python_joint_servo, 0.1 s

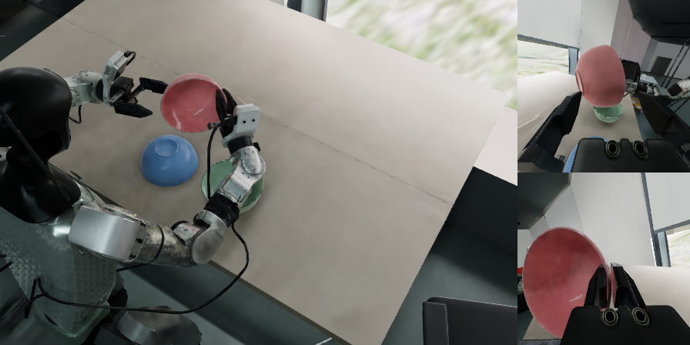R joints -43 -20 -1 24 44 6 51, 398 -59 206, 55 76 34, 83 -50 -24, 7. L joints -39 48 -17 2 -63 17 -53, 313 38 210, 22 -97 11, -96 -20 17, 81. Camera -242 -575 1022, 50 33 -80, 55 -83 0
right.servo_j([-0.749, -0.343, -0.015, 0.424, 0.765, 0.103, 0.888])
right.gripper.move(0.007)
left.servo_j([-0.683, 0.836, -0.296, 0.033, -1.101, 0.298, -0.929])
left.gripper.move(0.081)

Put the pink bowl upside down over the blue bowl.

right.gripper.move(0.000)
left.servo_j([-0.726, 0.808, -0.321, 0.064, -1.084, 0.309, -0.917])
left.gripper.move(0.082)
